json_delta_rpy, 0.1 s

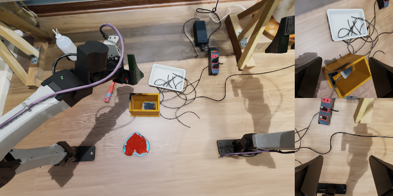R 339 -448 307, 56 1 -83, 9 -99 4, 87. L 308 88 229, 58 -59 -56, -43 -81 40, 86. Camera 44 31 708, 31 0 -95, -4 -100 -2

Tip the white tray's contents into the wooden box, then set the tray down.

{"right": {"grip": 1.00}, "left": {"position": {"x": -0.6, "y": 0.1, "z": -0.3}, "grip": 1.00}}
